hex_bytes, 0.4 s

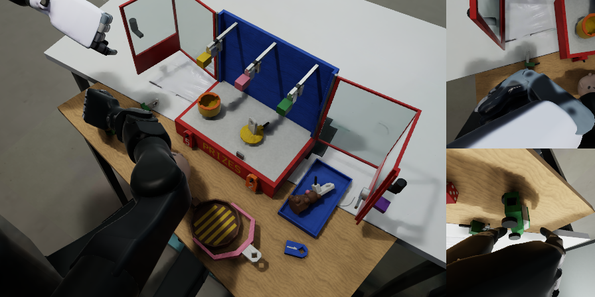R -301 773 605, 0 81 58, -99 -9 12, 51, tips -22 99 166, -25 168 181, -27 98 112, -47 103 114, -63 103 107. L -257 588 649, 20 97 16, 68 -2 -73, 31, tips 48 108 158, 49 163 163, 42 111 102, 62 113 95, 78 117 89. Camera 821, 0 84 54, 100 0 0

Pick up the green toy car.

8267F68848008008003568008008008008008008008008008008008008008008008008008008008008009DB800800800800800800800800800800800800800800800
